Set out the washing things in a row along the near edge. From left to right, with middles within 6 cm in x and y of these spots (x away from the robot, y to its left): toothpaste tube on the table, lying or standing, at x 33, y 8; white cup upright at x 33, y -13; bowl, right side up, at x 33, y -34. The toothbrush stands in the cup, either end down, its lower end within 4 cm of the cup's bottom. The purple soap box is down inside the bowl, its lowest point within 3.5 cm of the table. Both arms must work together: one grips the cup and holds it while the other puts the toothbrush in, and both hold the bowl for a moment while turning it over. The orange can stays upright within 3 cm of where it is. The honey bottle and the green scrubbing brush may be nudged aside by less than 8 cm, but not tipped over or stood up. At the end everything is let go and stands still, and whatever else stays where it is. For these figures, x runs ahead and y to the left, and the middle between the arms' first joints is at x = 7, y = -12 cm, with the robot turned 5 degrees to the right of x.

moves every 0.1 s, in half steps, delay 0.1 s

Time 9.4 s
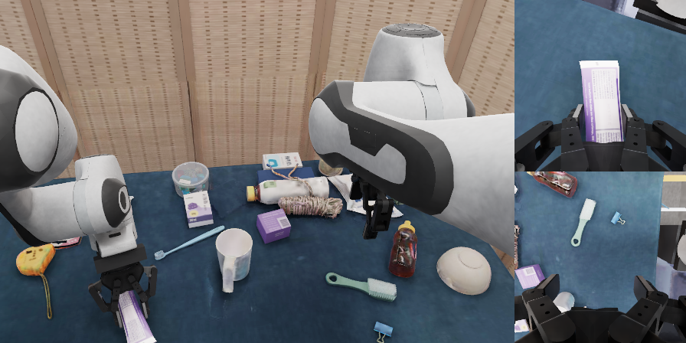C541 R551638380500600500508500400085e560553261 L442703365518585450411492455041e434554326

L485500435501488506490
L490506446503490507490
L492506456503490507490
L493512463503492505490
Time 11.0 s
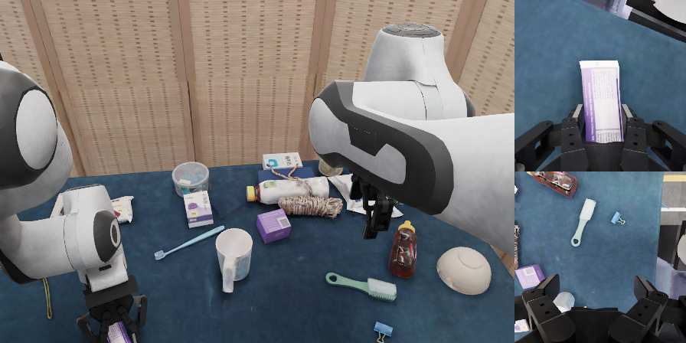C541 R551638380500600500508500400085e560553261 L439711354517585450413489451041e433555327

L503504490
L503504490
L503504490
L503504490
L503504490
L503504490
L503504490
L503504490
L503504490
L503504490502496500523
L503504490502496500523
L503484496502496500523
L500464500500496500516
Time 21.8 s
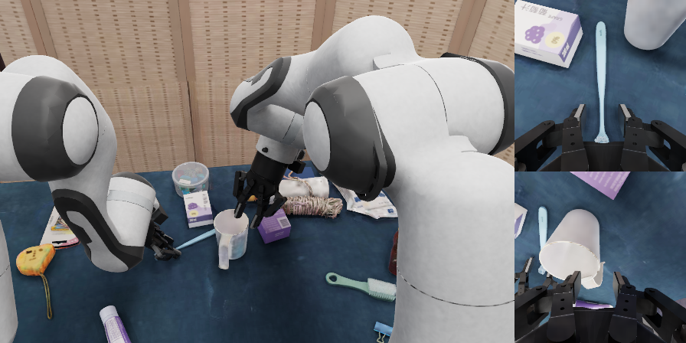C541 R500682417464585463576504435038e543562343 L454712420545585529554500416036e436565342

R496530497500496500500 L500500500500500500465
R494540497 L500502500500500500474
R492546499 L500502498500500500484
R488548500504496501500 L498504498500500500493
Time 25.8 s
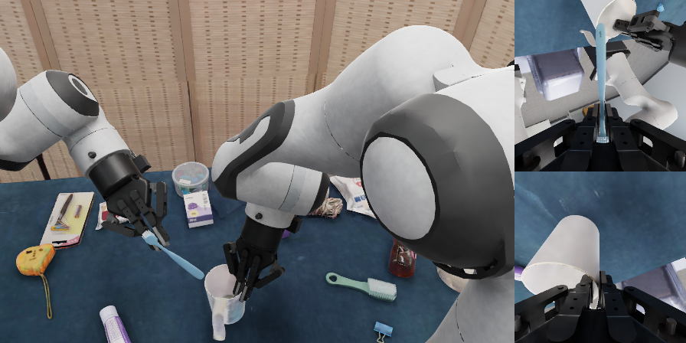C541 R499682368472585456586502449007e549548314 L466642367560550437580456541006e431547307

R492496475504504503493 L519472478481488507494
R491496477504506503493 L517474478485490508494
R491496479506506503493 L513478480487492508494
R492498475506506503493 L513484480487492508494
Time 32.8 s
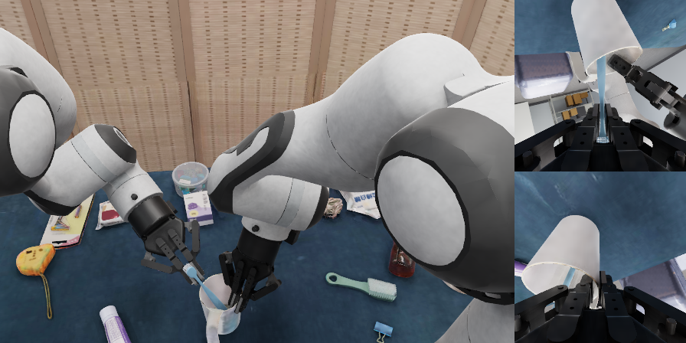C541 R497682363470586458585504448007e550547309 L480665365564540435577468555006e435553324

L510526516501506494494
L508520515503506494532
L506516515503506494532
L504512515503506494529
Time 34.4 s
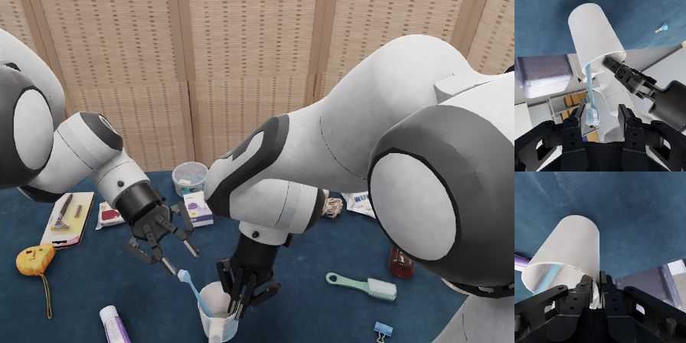C541 R497684360474585454591507460007e549547311 L473661371566540436576466556038e433554325

R508528501501480496494 L484494488498508498500
R508526503501486496494 L483496490498508498500
R507526505503490496494 L483496490498508498500
R507522507503492494494 L483496490498508498500
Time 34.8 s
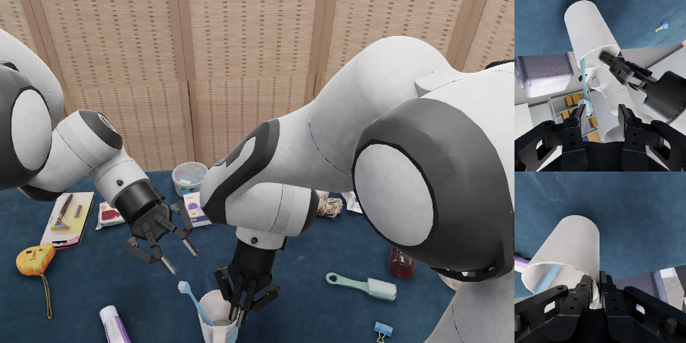C541 R497688358477584451594507467007e547548315 L473660371565540436576466555038e433554325

R507522509505494495494 L483496490498508498500
R507524511505494495494 L483498490498508498500
R506524513507494495494 L483498490500508498500
R506520513507496495494 L485498494500506498500
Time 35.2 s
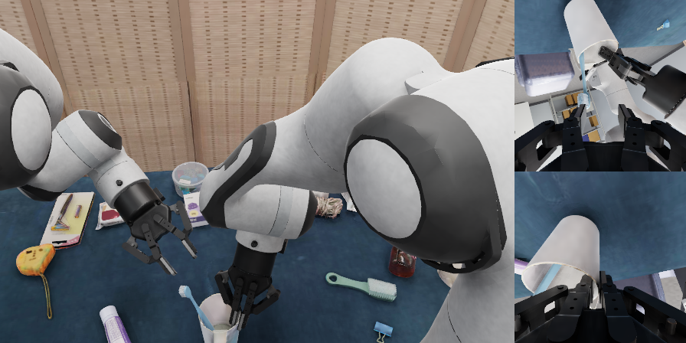C541 R497690358478584450595506469007e546549317 L473660370565540435576466555038e433554325

R504518513507496495494 L489498494500506498500
R505514511505496497494 L491498495500506498500
R505510511505496497494 L491498495500506498500
R505508511505496497494 L491498495500506498500
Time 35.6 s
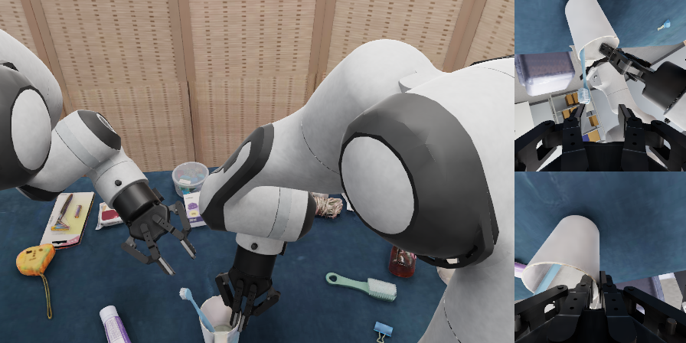C541 R498691358479584450595506469007e546549318 L472660370565539435576466555038e433554325

R504508513505496497494 L491498495500506498500
R504508513505496497494 L492500497502506498500
R505508511505496497494 L494500499
R505508511505498495494
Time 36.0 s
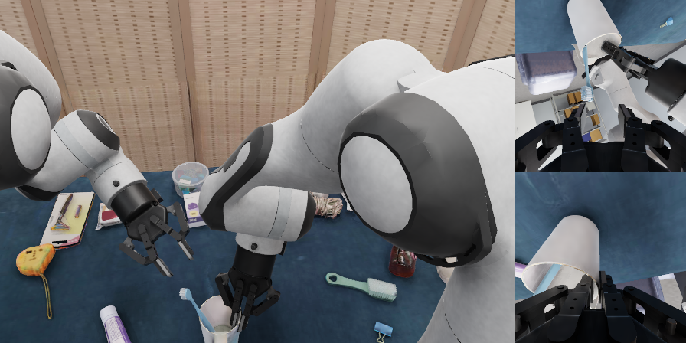C541 R497691358479584450595506469007e546549318 L471660369564539434577466554038e433554325

R505506511505498495494
R505506511505498495494
R505506511505498495494
R505506511505498495494
R505506511505498495494 L501498504
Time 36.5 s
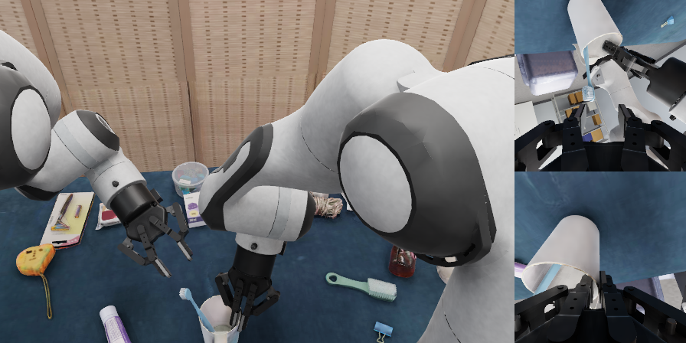C541 R497691358479584450595506470007e546549318 L471660369564539434577465553038e433554325

R505506509505498497494 L501500504
R503506505
R502504502
hold
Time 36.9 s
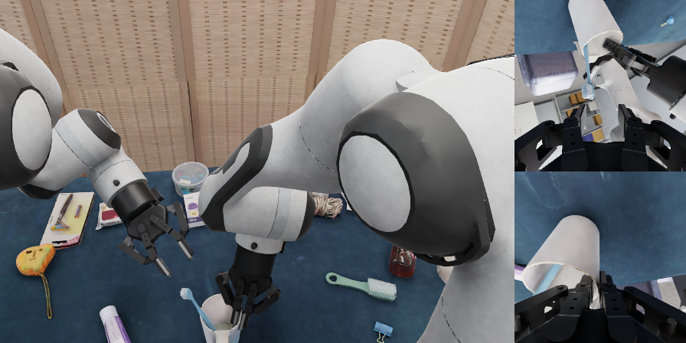C541 R498692359480585452595506471007e545549318 L471660369563540433577465553038e433554325

hold
hold
R502502500500500498526
R502500500500500498526
R501480504500500498524
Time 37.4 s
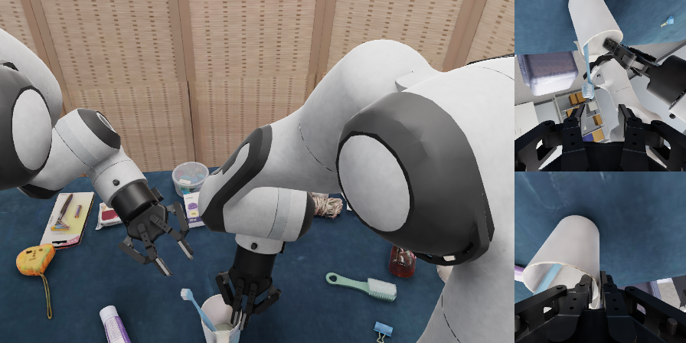C541 R498692360480585452595506471012e545549318 L471660370563540433577465553038e433554325

R505460509500500498515
R518426519500502498507
R533394523
R560400531
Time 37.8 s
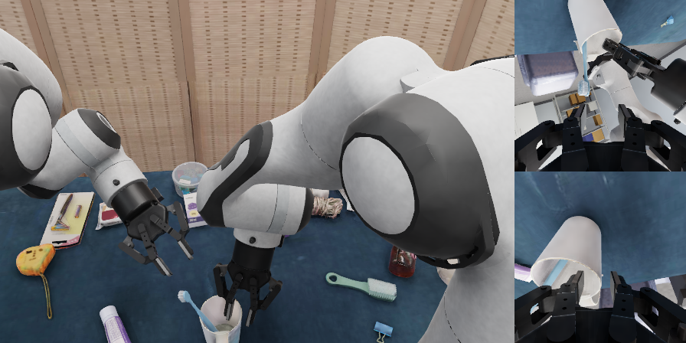C541 R498690361481586452596505472032e546549318 L471660370563540433577465553038e433554325

R582418534
R593442529
R598468524496504497500
R598484522
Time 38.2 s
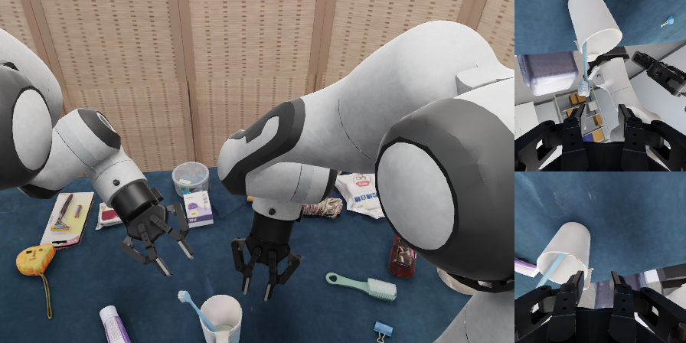C541 R508678368482587454595505470032e552547311 L471660370563540433577465553038e433554325

R596494522
R596498522
R596500524
R593502525
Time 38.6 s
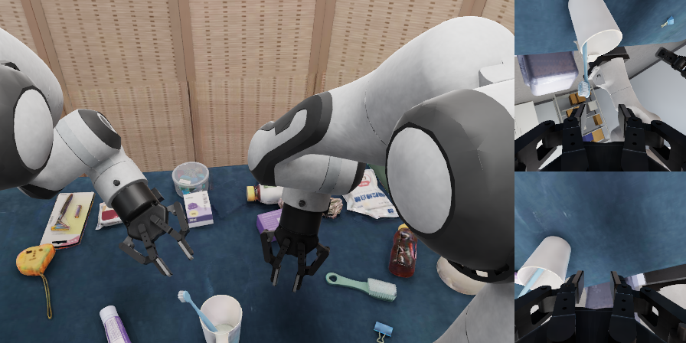C541 R522678373483587454595503469032e554547311 L471660370563540433577465553038e433554325

R593504525495496503500
R595506528
R593506525
R593508525496498501500
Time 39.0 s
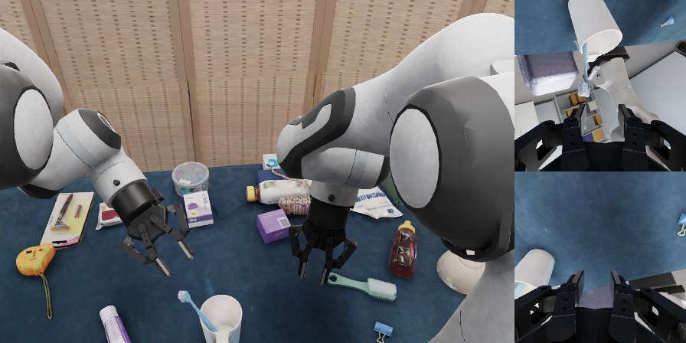C541 R535679378483588455595503470032e556547314 L471660370563539433577465553038e433554325

R595508526
R593506525
R594506523495498503500
R596506524495498503500
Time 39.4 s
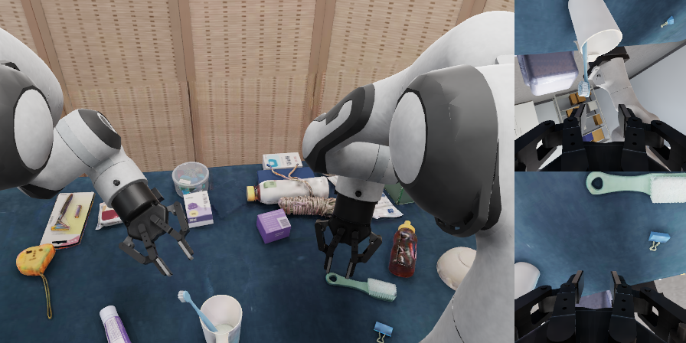C541 R549681383484588456595502469032e558548318 L471660370563539433577465553038e433554325

R594506523495498503500
R594506521493498503535
R596506522493496503535
R594508521493496503531
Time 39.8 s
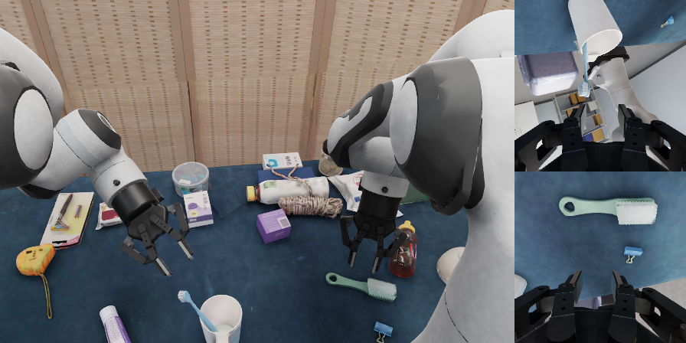C541 R563682387485588456595501469039e559550323 L471660370563539433577465553038e433554325

R596508522495498503523
R596508522495498503515
R596506520495498503506
R596506518495498503500
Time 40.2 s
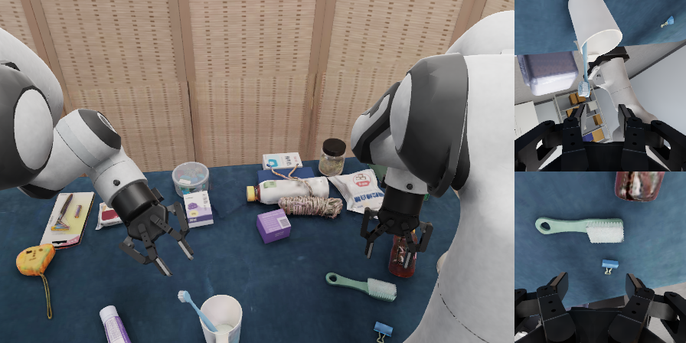C541 R576684392486589456595500469066e562552329 L471660370563539433577465553038e433554325

R598506518493498505500
R596506518493498505500
R598508518495498503500
R598508518495498503500
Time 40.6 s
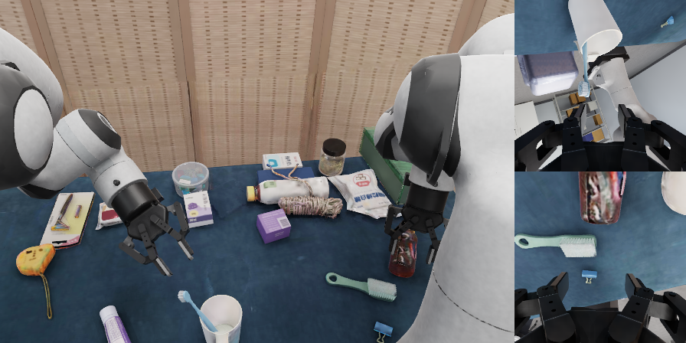C541 R590685395486589456595500469066e564555335 L471660370563539433577465553038e433554325

R597508516495498503500
R597506516495498503500
R598506518495498503500
R598506518495498505500
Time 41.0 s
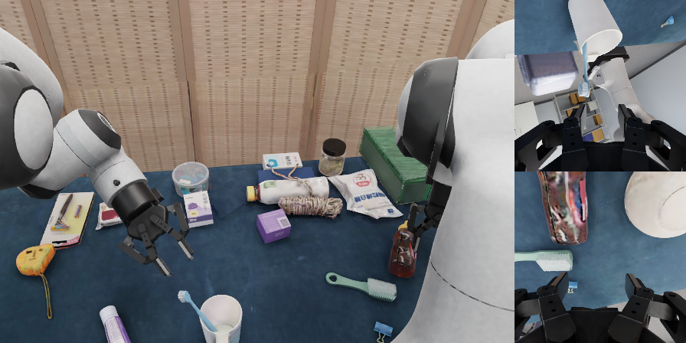C541 R604687399487589456595499469066e568559341 L471660370563539433577465553038e433554325

R598510518495498505500
R600512518495498505500
R597514516495498503500
R585516514495498503500
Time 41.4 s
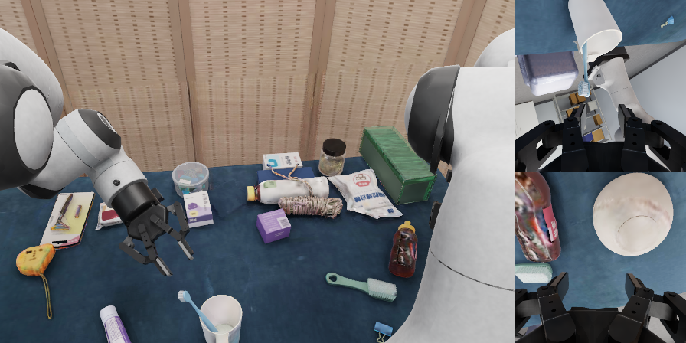C541 R618689403487589457595499469066e572565346 L471660370563539433577465553038e433554325

R571518510495498505500
R548512505495498505500
R534516503495498505500
R526516502497498506500
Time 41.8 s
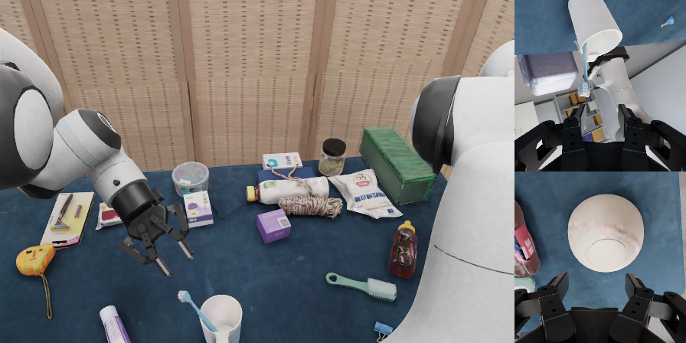C541 R627693405488589456595498469066e576570351 L471660370563539433577465553038e433554325

R518512499497498506500
R515514496497498506500
R511514495499500506500
R511514495499500506500
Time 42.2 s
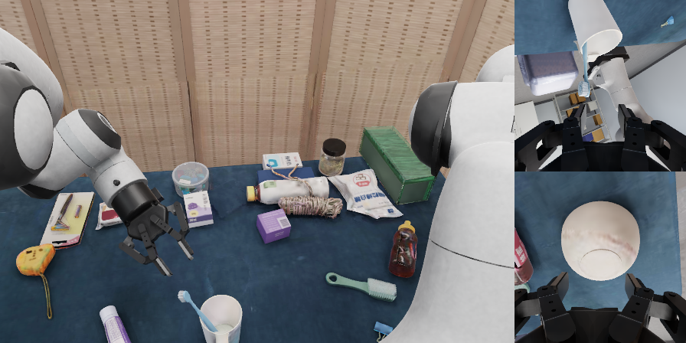C541 R629696405489588455595497470066e577573354 L471660370563539433577465553038e433554325

R508510497501500506500
R508512497501500506500
R508512499503500507500
R508512499503500507500
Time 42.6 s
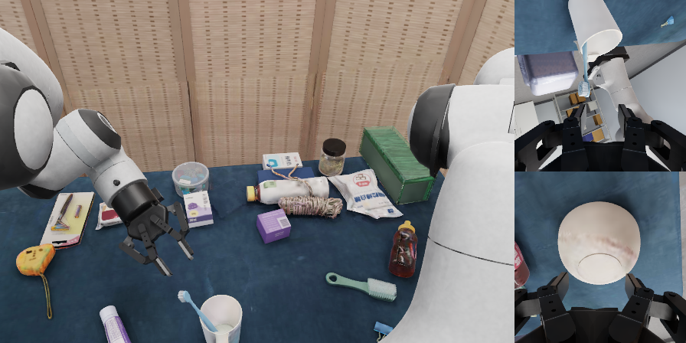C541 R629698405489588453595497470066e578574355 L471660370563539433577465553038e433554325

R506510501503500507500
R506506501503500507500
R506504503503500507500
R506500503503502507500
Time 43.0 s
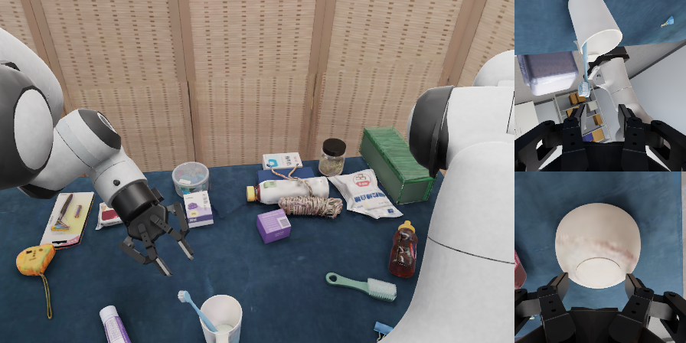C541 R630700405489588453596496471066e578575356 L471660370563539433577465553038e433554325

R506500503503502507500
R504498501503502507500
R504498501503502507500
R504498501503502507500
R502498500503502507500
R502498500503502507500
R502498500503502507500
R504498499503502507500
R504498499503502507500
R502498500503502507500
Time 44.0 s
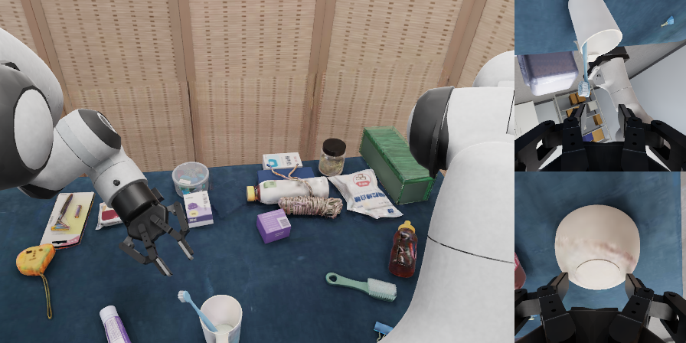C541 R630700405489588453596496471066e578575356 L471660370563539433577465553038e433554325

R500500500503502507500
R500500500503502507500
R498500500503500507500
R498498500503500507460
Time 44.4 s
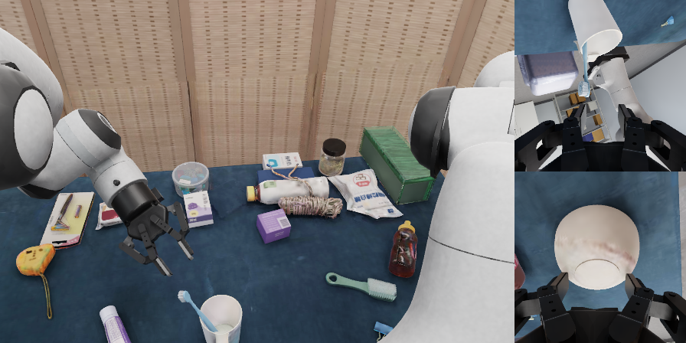C541 R630700405489588453596497471066e578575356 L471660370563539433577465553038e433554325

R498496500503502507460
R500496498503502507460
R497500493501502506460
R497506492501502506460
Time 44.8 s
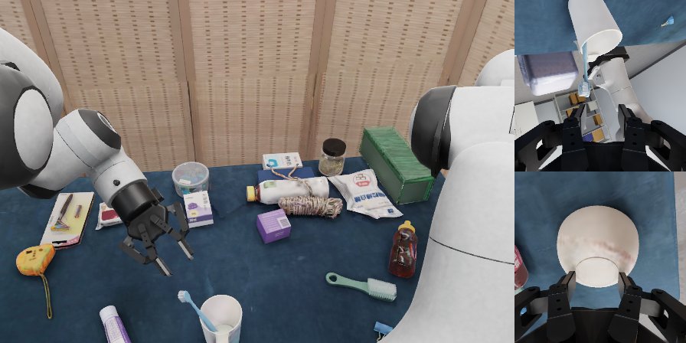C541 R631698406489588454596497471048e578575355 L471660370563539433577465553038e433554325

R497506492501502506460
R497506492501502504460 L512498502501500496500
R497506492 L525496506501500494500
R492478487501502508490 L555492512504498486500
R486450482503502510490 L582490520507498479500
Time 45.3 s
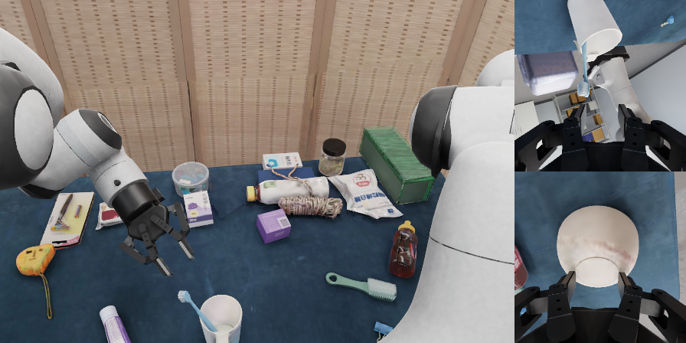C541 R631698406489588454596497471049e578574355 L472660370563539433577465553038e433554325

R483426477502502512490 L596490524508498475500
R465408465507500525490 L599494526510498473500
R448402452511500536490 L597500530510498473500
R448422454511500534490 L571508528509496481500
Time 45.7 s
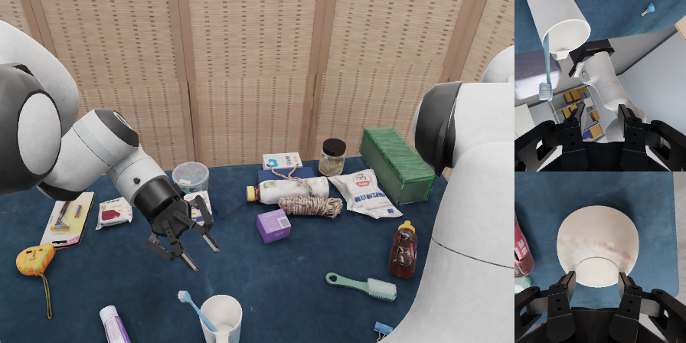C541 R629691405485588454596502471049e578572352 L485656371568534435573455552038e435554326

R437438447514500542490 L572510531509496481500
R425450443515500551490 L578510535509496477500
R414458437516498557490 L592508537510496475500
R410460437518498559490 L599508540510496473500
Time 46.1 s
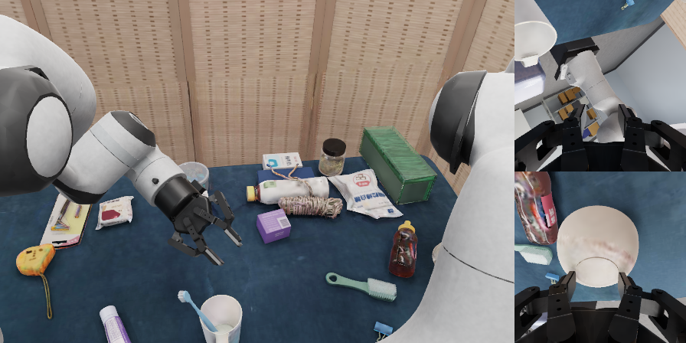C541 R623684399469585458594521473049e579566345 L495655373571529436567447551038e437555327

R410460439518498561490 L603508541510496473500
R407458440520498561490 L603508541510496473500
R407458444520498561490 L601508543512496473500
R407458446520498561490 L601508543512496473500
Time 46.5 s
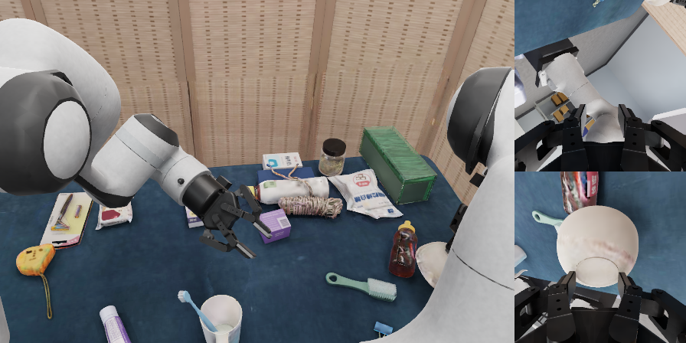C541 R612681391447576463585548477049e582563341 L509653377575522438560437549038e440557331

R406458450520498561490 L601508545510494473500
R406458452520498561490 L603508545510494471500
R406456454520500559490 L599508544510494473500
R405456458518500559490 L597508544510496473500
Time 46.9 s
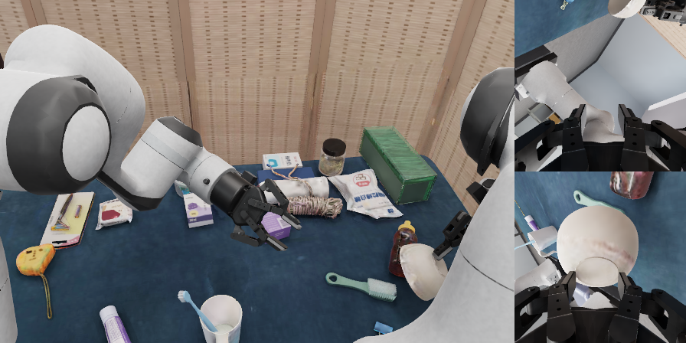C541 R600677385428560466568571482049e584563339 L523651380578515440551428547038e443561336

R405456460518500561490 L585510542509496477500
R406458462518500561490 L575510539507496479500
R408462467518500561490 L566512536507494483500
R409464469516500561490 L560512535506494485500
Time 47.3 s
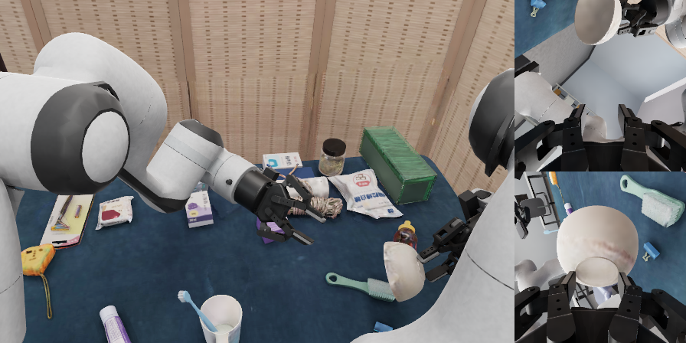C541 R588673379414540468546588489048e587563338 L534650383579509440543422545038e446564340

R417466472514500559490 L554512530506494487500
R424468477514502555490 L551510527506494487500
R448474484510504540490 L539512524503494490500
R455474488509504536490 L536514519503494492500
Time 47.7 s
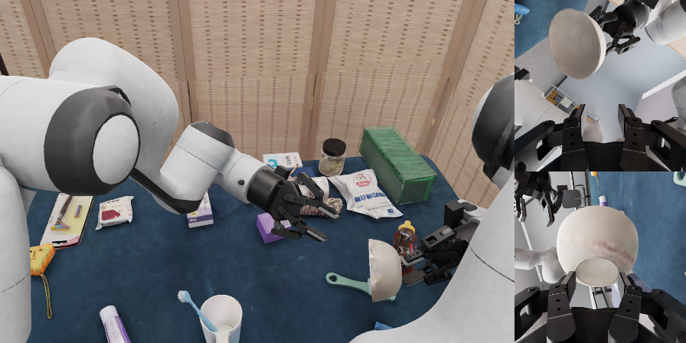C541 R576670375407519467522597494048e589566340 L540650385580506440539419543038e448567342

R461472488510504532490 L532514517503494492500
R467472491508504527490 L528514516503494494500
R469474492507504525490 L524514516503496494500
R471476494507504523490 L520514517503496496500
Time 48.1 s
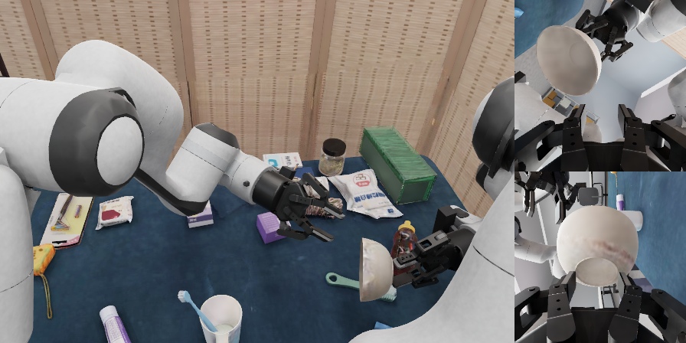C541 R572669373406509467511599497048e590568342 L542650385580505441537418543038e449568343

R473476494507506523490 L520512517503494496500
R477478495505506521490 L518512517503494496500
R479478495505506521490 L518512517501494496500
R479478495505506521490 L516512514501494496500
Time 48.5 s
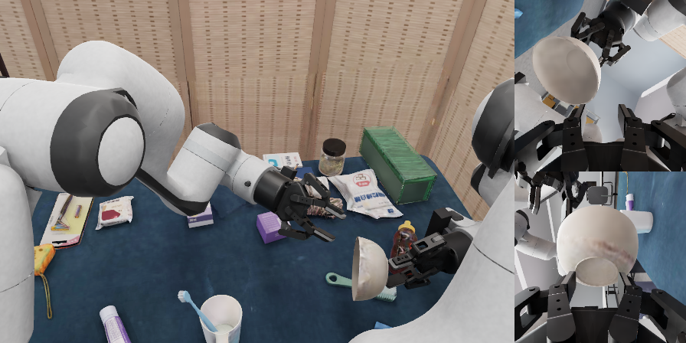C541 R569668372406503466504600498048e591569343 L543650385580505441537418543038e449568343

R479478495505506519490 L516512514501494496500
R480480495504506517490 L516512514503496496500
R484480498504506515490 L516512514503496496500
R488480498502506512490 L516512514503496496500
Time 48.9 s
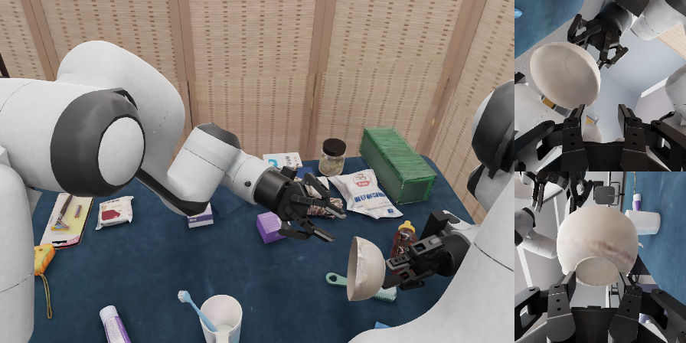C541 R567668371406499466500600499048e591570343 L543650385580505441537418543038e449568343

R490480501503506510490 L516512514503496496500
R492480501503506510490 L516514514501494496500
R492480501503506510490 L514512514
R492480501503506510490 L508508511
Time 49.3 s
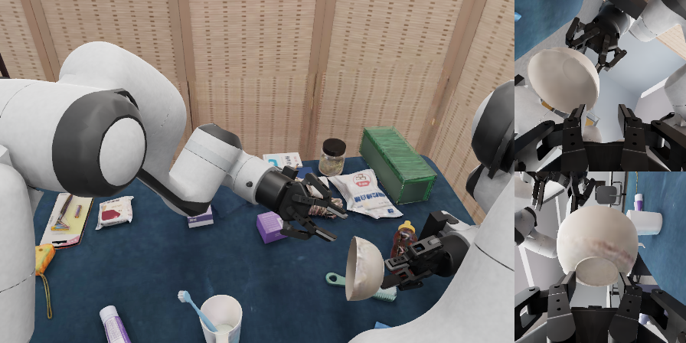C541 R566668371406498466498600499048e591570344 L544651386581505441536417543038e449568344

R494482501503506510490 L505506509
R494482501503506508490 L503502508
R494486499503506507490 L503502507
R494488499501504506490 L501500504
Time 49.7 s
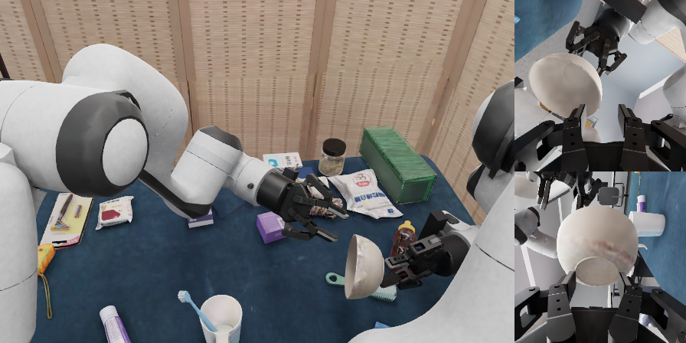C541 R566667371406497467497600500048e592570343 L545652386581505442536417543038e450569344

R494488499501504506490 L501500504
R494488499501504506490 L501502504
R494488499501504506490 L501502504
R496488499501504504490
R496488499501504504490
R496490499
R496490499
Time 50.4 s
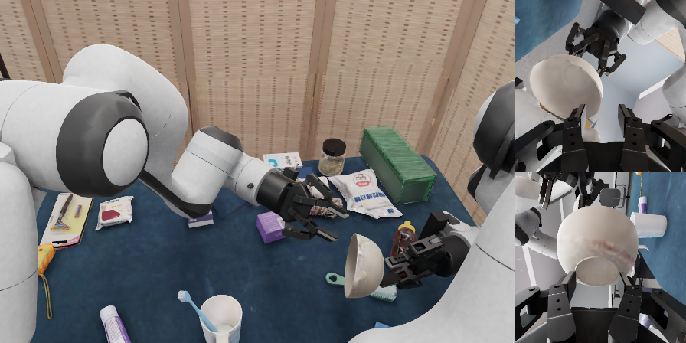C541 R566666371405496468496600500048e592570343 L545652387582505442535417543038e450569345

R496492499
R496492499
R498494498
R498494498
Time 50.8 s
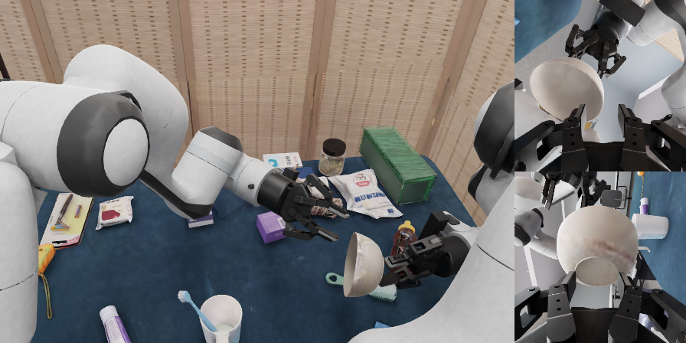C541 R566666371405495468494600500048e592570343 L545652387582504443535417544038e450570345

R500494498
R500494500
R500494500
R498494500
R498494500
R498494500
R500494500
R500494498
R500496498 L509500493
R500496498 L518500486
R500496498 L531502478
